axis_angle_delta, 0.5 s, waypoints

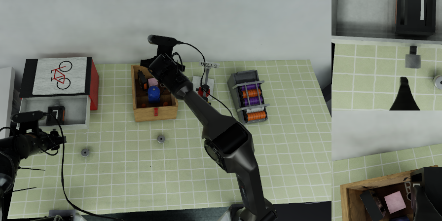R 512 -51 174, 60 -5 -80, -15 -99 -5, 18. L 260 315 139, 40 -2 -92, 6 -100 5, 45. Camera -1 -7 909, 41 -6 -91, -5 -100 4

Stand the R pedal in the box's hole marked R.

right position: -0.4 -0.2 -3.0; rotation: -0.39 0.92 -0.08 4.3; gripper: 0.4
left position: 0.5 0.7 0.1; rotation: 0.68 -0.60 -0.42 3.9; gripper: 4.4
